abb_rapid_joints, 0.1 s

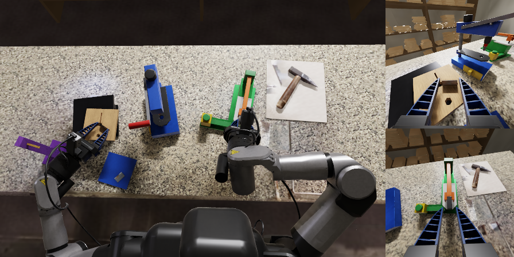R joints -111 -65 78 -132 -66 92 16, 433 -136 183, 71 -13 -69, -19 -98 -1, 31. L joints 14 56 34 -99 -60 -53 -26, 421 409 135, 82 -51 -26, -53 -85 0, 48. Camera 147 1 1083, 28 5 -96, 2 -100 -4
T_ROB_R: MoveAbsJ [-110.6,-64.9,78.0,-132.0,-66.2,91.7,16.5], vmax, fine, tool0;
T_ROB_R: g_MoveTo 31.3;
T_ROB_L: MoveAbsJ [14.1,55.8,34.1,-98.6,-60.5,-53.2,-26.2], vmax, fine, tool0;
T_ROB_L: g_MoveTo 47.5;

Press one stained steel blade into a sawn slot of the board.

T_ROB_R: g_MoveTo 32.3;
T_ROB_L: MoveAbsJ [14.2,56.1,34.7,-99.0,-60.2,-53.2,-26.6], vmax, fine, tool0;
T_ROB_L: g_MoveTo 46.8;
